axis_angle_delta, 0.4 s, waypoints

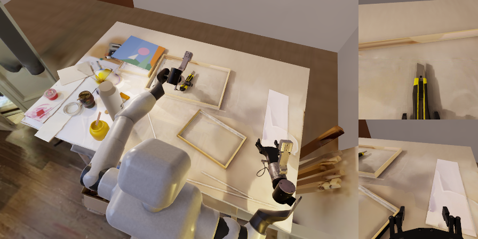R 463 -325 109, 91 28 -29, 29 -96 -2, 71. L 740 190 23, 62 -3 -78, -5 -100 0, 54. Camera -94 -120 985, 50 21 -84, 38 -92 -1

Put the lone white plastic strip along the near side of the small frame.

left position: -0.3 -0.7 4.1; rotation: 0.53 0.13 -0.84 3.0; gripper: 5.4
